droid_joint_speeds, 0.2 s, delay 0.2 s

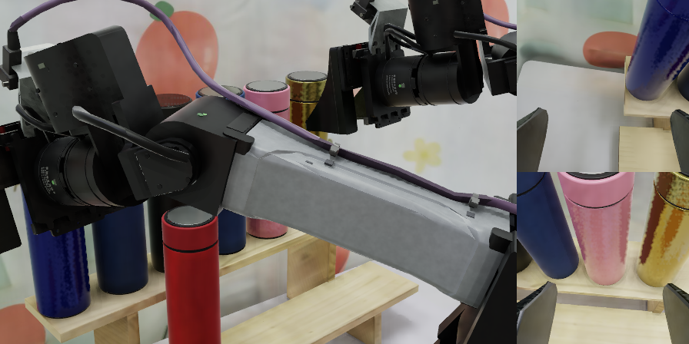R joints 44 68 78 -25 32 10, 316 -47 373, 96 18 -23, 17 -98 -3, 72. L joints 36 58 73 -35 28 8, 288 349 355, 95 11 -30, 13 -99 4, 84. Camera -326 531 631, 76 -54 -36, -58 -81 0

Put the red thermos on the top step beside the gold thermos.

[0.72, 0.50, 0.07, 0.05, 0.67, 0.51, 0.17, 0.01, 0.01, 0.01, 0.00, 0.02, 0.00, 0.04]
